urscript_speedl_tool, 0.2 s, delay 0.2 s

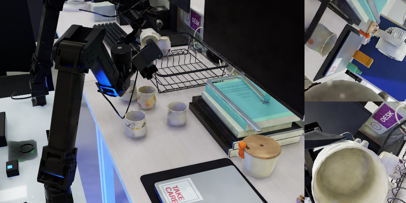R -27 477 1205, 37 -13 92, 57 82 -11, 87. L -6 475 1293, 53 39 -76, 55 -84 -4, 72. Camera 674, 0 50 87, 100 0 0

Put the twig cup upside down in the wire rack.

speedl(in_tool([-0.103, -0.005, -0.055, -0.56, -0.23, -0.21]), a=5) # right
rq_move(0) # right
speedl(in_tool([0.151, 0.021, 0.010, 0.43, 0.31, 0.48]), a=5) # left
rq_move(121) # left
